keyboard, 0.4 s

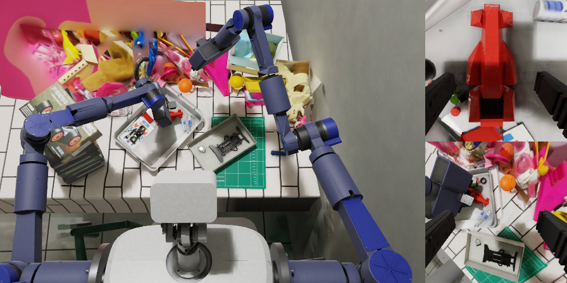R -31 1008 584, -37 92 10, 72 22 66, 66. L -178 1274 504, 14 99 3, 27 -1 -96, 62. Camera 1317, 0 96 29, 100 0 0

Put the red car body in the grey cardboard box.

L> d1 f21 s1 x4
